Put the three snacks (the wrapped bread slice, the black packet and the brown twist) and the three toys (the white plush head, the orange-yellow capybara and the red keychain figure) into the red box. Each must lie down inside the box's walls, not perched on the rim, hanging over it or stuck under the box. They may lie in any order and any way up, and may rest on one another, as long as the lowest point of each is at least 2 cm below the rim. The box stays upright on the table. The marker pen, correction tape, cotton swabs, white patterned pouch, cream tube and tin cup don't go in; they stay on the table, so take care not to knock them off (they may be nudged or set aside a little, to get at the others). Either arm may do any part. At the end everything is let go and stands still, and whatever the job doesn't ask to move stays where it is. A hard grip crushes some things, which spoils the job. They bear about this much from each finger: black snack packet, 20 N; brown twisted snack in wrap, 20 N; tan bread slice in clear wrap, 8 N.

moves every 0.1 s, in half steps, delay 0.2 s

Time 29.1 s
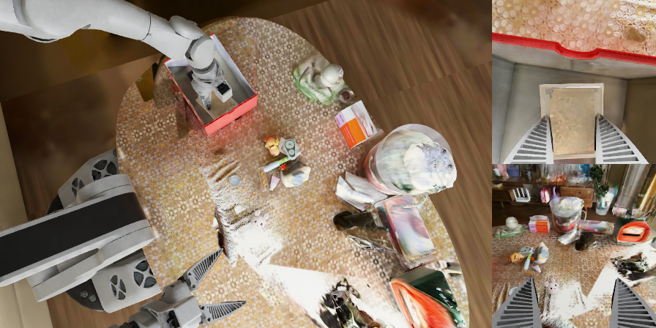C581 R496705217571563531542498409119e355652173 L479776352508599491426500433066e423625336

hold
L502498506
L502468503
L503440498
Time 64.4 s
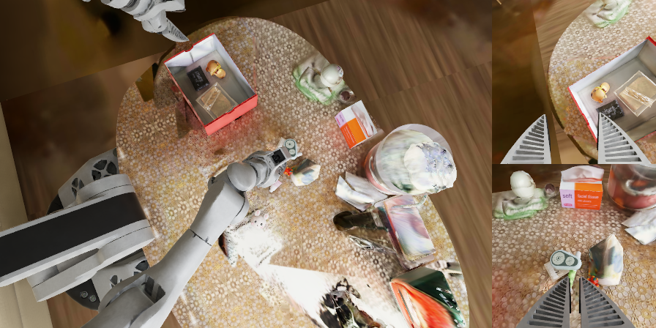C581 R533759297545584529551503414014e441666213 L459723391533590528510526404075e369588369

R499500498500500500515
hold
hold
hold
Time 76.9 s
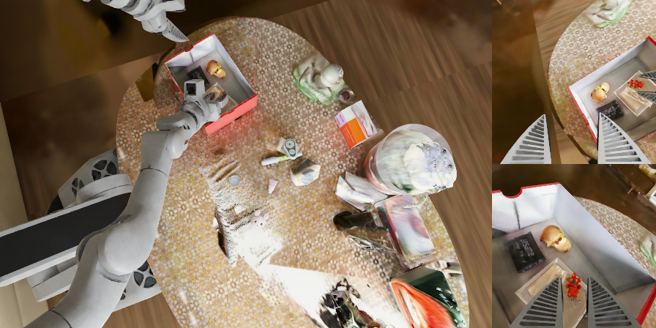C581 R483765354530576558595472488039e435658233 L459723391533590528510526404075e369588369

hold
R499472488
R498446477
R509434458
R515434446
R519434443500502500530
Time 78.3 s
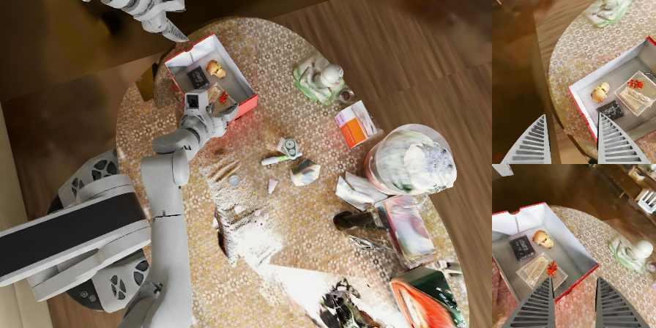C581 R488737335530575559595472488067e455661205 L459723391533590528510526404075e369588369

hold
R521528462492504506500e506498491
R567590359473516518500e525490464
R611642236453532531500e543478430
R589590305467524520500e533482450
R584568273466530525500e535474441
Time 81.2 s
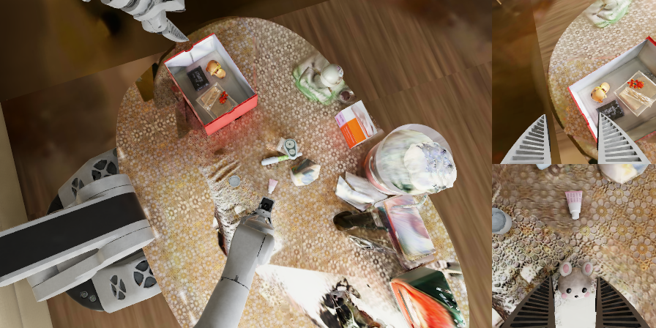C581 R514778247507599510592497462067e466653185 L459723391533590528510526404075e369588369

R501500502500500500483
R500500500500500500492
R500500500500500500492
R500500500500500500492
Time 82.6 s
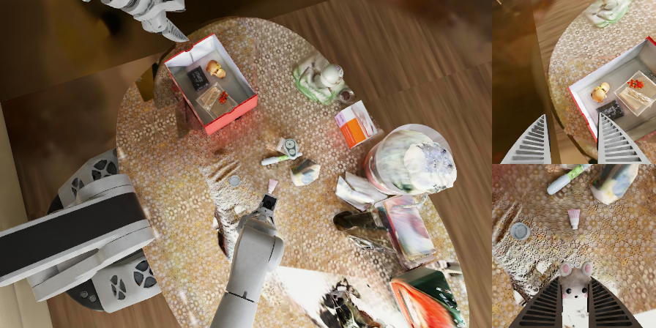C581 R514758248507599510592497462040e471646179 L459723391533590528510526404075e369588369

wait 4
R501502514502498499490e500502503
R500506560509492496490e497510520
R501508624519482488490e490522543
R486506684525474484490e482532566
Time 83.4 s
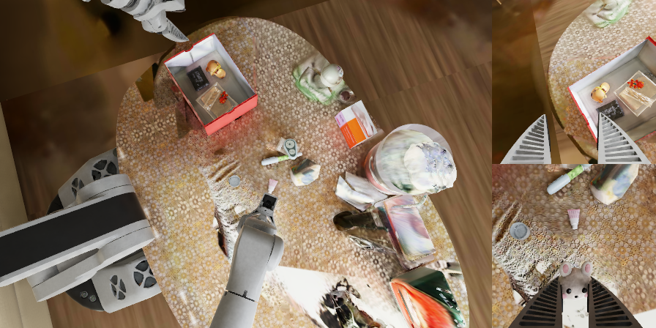C581 R514758250508599511593497463040e471647181 L459723391533590528510526404075e369588369

R458500727531468484490e474538585
R433482759535462483490e465538597
R405464772538458484490e455534599
R380446766539456485490e450528596
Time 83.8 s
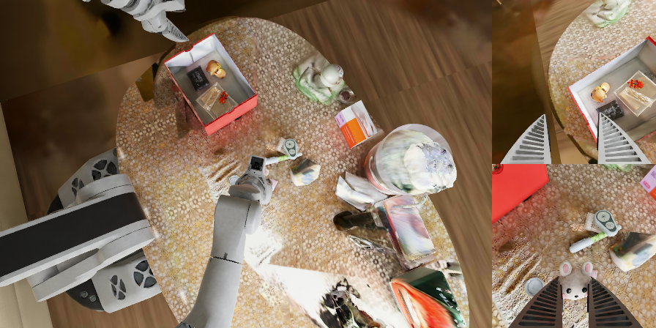C581 R513757287517594531597489480040e468652193 L459723391533590528510526404075e369588369

R366432741535458486490e448522587
R368428703532462489490e449514576
R383438654526470491490e459510556
R420462590515482496490e473506533
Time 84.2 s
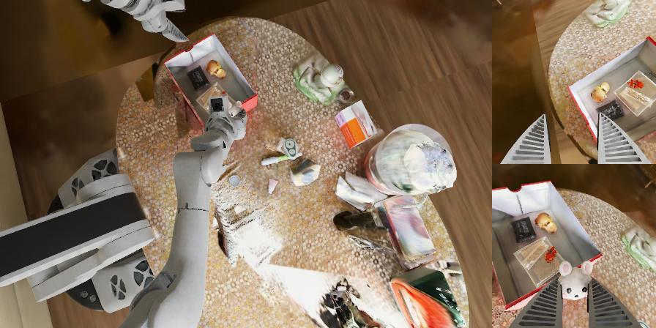C581 R493745337515581557598478505040e459656211 L459723391533590528510526404075e369588369

R463484538507492500490e486504515
R489498508
hold
hold
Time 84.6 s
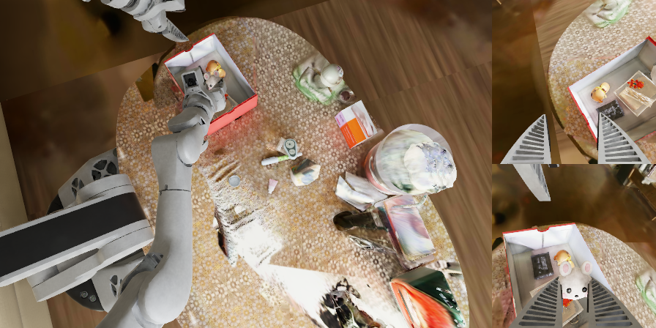C581 R480739353510574566596474514040e454657217 L459723391533590528510526404075e369588369

hold
R500506503e496500505
R500524503497500502490e491500514
R501548502495500504490e483498528
R498562504494500505490e477498535
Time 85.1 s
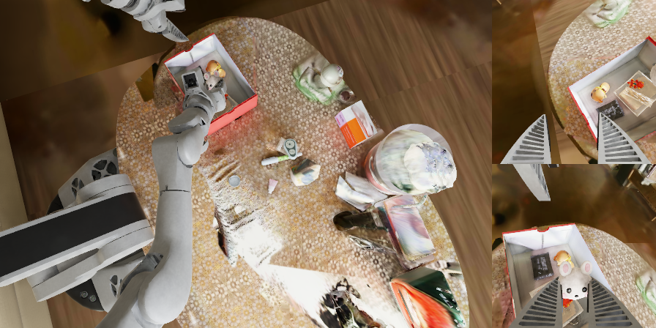C581 R480740353510574566596475514040e454658218 L459723391533590528510526404075e369588369

R500570500492500503490e471496542
R498572497492500503490e469494541
R498566491492500503490e467494540
R499554488494498502490e471494535
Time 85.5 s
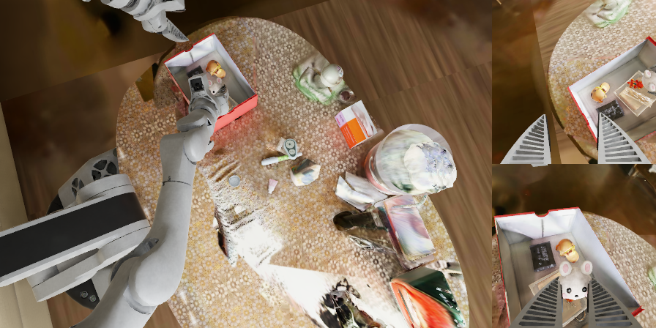C581 R481753353509578562597478514040e449657225 L459723391533590528510526404075e369588369

R497540490494498499490e478494527
R494526492e485496516
R496508501e492498509
R497502502
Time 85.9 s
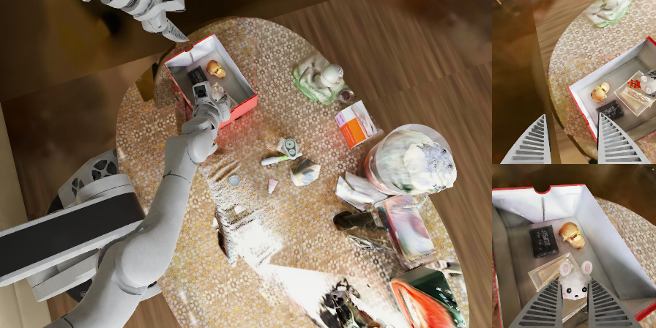C581 R481763350508581559597479515040e444656231 L459723391533590528510526404075e369588369

R496502501
hold
hold
R497500500500498500516
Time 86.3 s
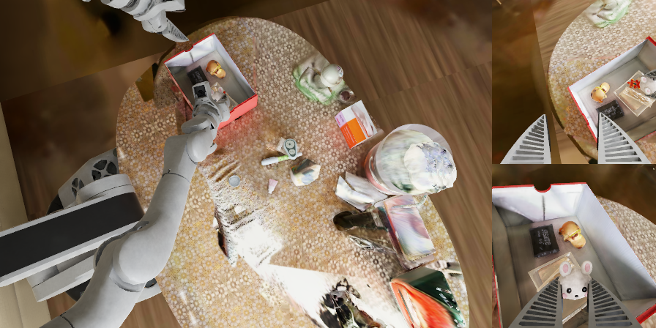C581 R481764350508581558597479516040e443656231 L459723391533590528510526404075e369588369

R497500500500500500516
R500500500500500500512
hold
hold
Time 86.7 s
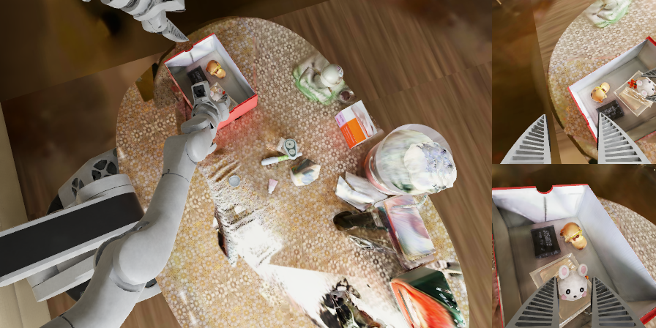C581 R481764351507581559597479516053e443656231 L459723391533590528510526404075e369588369

hold
hold
R501474484
R501448469
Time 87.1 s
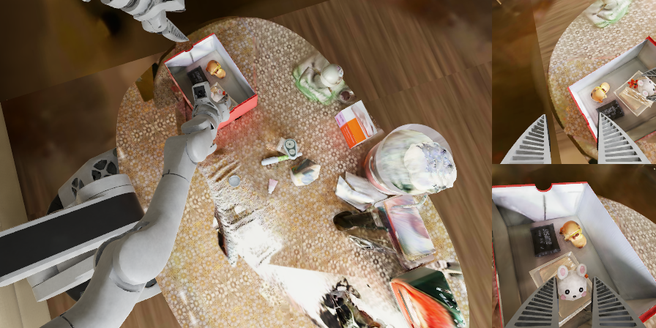C581 R481764350508581558597479516054e443656231 L459723391533590528510526404075e369588369

R512436443
R515434426
R517434420
R517436417
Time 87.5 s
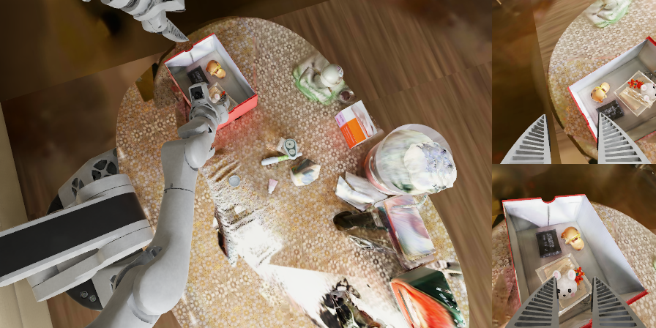C581 R481752344507580559596479517054e453658218 L459723391533590528510526404075e369588369

R515436416
R516438415
R516440415
R515440414
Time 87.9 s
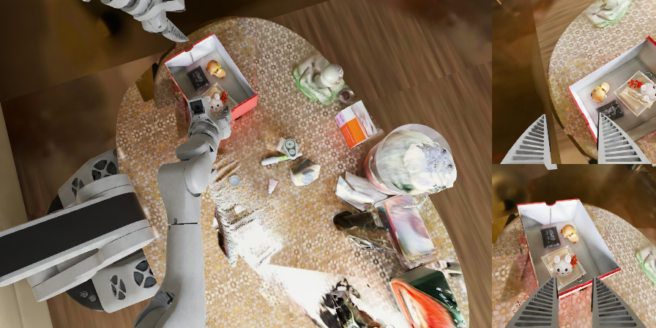C581 R483738329507580559596479517054e462657200 L459723391533590528510526404075e369588369

R513440415
R512442413
R512442413
R514444412
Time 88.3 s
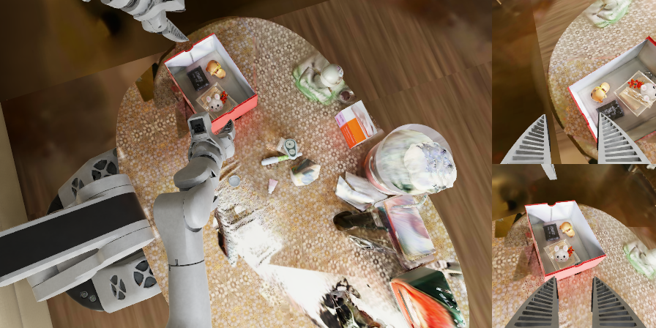C581 R486724314508580559596479516054e467652185 L459723391533590528510526404075e369588369

R508470444
R502496476
R497504492
R498504497
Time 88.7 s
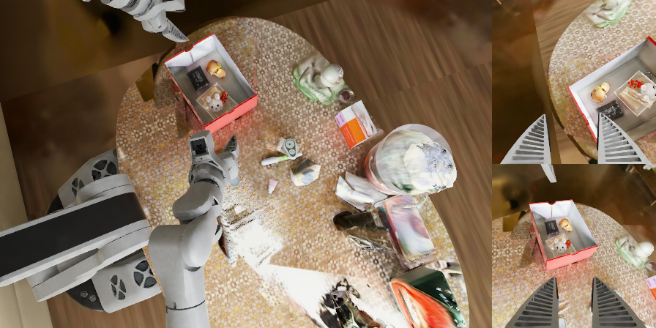C581 R488715301508580559596479516054e469647173 L459723391533590528510526404075e369588369

R498502497
R496502498
hold
hold
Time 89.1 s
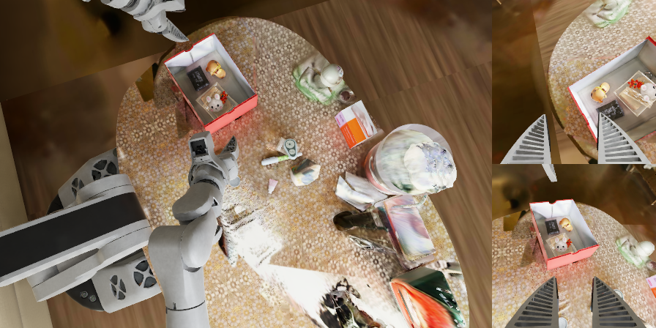C581 R488715301508581559596479516054e469647173 L459723391533590528510526404075e369588369

hold
hold
hold
hold
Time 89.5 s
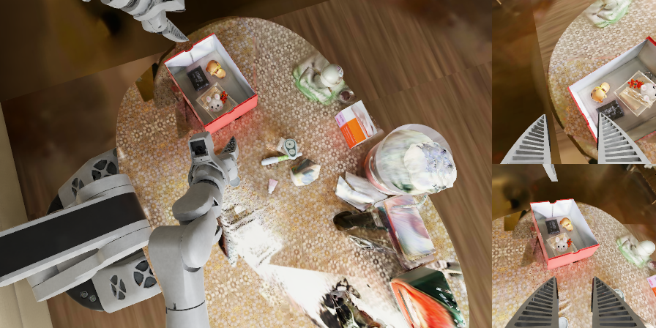C581 R488715301508581558596479516054e469647173 L459723391533590528510526404075e369588369

hold
hold
hold
hold
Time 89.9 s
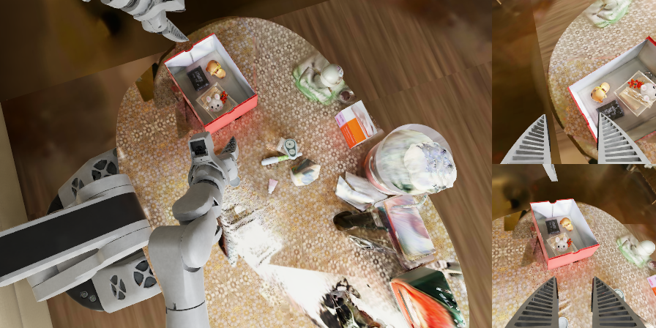C581 R488715301508581558596479516054e469647173 L459723391533590528510526404075e369588369

hold
hold
hold
hold
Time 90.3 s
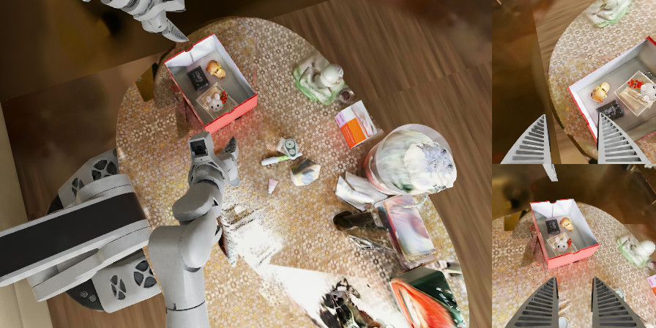C581 R488715301508581558596479516054e469647173 L459723391533590528510526404075e369588369

done
